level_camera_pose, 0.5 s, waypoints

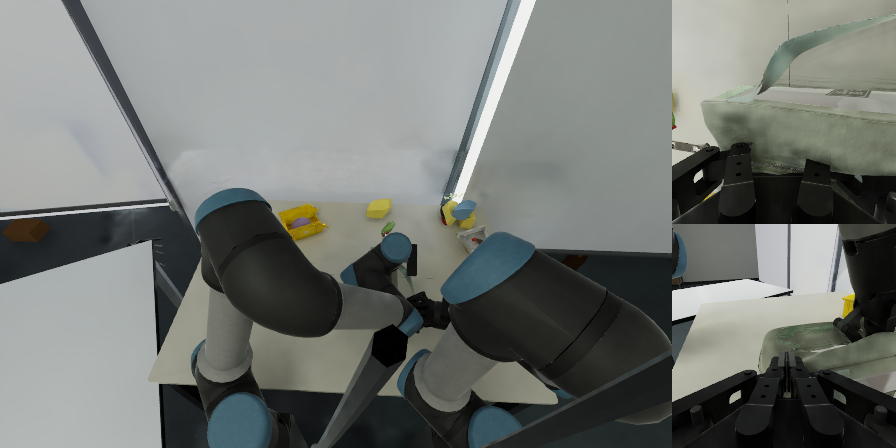R 174 829 433, -90 27 33, 35 0 94, 1. L 157 856 597, 3 90 42, -8 43 -90, 36. Camera 979, 0 73 68, 100 0 0
R544707358410527533535500594001 L539714399503590542492543410036

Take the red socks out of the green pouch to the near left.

R544707358410527533534500594000 L538677394501598521494521402000
